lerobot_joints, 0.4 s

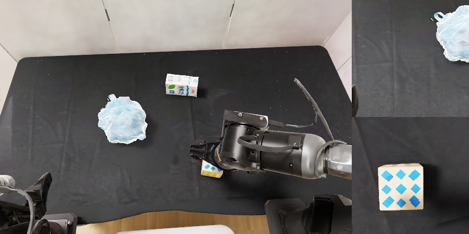R joints 63 83 -47 -18 60 87, 155 -121 135, 22 -8 -97, -26 -97 3, 99. L joints 2 1 -29 -5 70 3, 95 293 247, 79 -4 -61, -3 -100 2, 99. Camera -6 3 684, 45 -2 -89, -5 -100 0
{"right_j1.pos": 63.0, "right_j2.pos": 83.3, "right_j3.pos": -47.4, "right_j4.pos": -17.8, "right_j5.pos": 59.6, "right_j6.pos": 86.6, "right_grip.pos": 100, "left_j1.pos": 1.6, "left_j2.pos": 1.0, "left_j3.pos": -28.7, "left_j4.pos": -5.0, "left_j5.pos": 69.7, "left_j6.pos": 2.8, "left_grip.pos": 100}

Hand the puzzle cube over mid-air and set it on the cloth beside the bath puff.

{"right_j1.pos": 65.5, "right_j2.pos": 86.6, "right_j3.pos": -47.5, "right_j4.pos": -19.5, "right_j5.pos": 56.4, "right_j6.pos": 90.8, "right_grip.pos": 100, "left_j1.pos": 1.6, "left_j2.pos": 1.0, "left_j3.pos": -28.7, "left_j4.pos": -5.0, "left_j5.pos": 69.7, "left_j6.pos": 2.8, "left_grip.pos": 100}
